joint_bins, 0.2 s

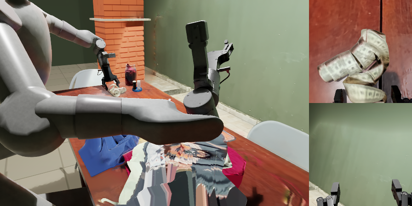R joints 35 43 -22 -58 62 -27 67, 565 -263 342, 47 79 39, 75 -59 29, 70. L joints -52 80 83 -62 -43 -20 -67, 342 463 31, 20 -58 -79, -94 -33 0, 64. Camera 225 -879 438, 25 90 -36, 96 -27 1

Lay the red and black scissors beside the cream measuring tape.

128 128 128 128 128 128 128 255 127 128 127 128 128 128 127 232
